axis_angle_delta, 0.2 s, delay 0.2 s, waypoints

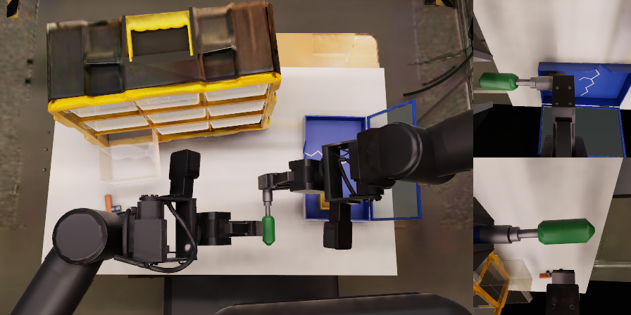R 263 -16 171, -1 70 -71, 0 71 70, 19. L 174 29 204, 1 -71 -71, 1 -71 71, 43. Camera 164 49 975, 18 0 -98, -1 -100 0

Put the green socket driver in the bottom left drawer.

right position: 0.2 0.0 0.0; rotation: 0.35 -0.90 -0.26 0.3; gripper: 0.0
left position: 0.0 -1.0 -1.0; rotation: 0.43 -0.41 -0.80 0.4; gripper: 4.4
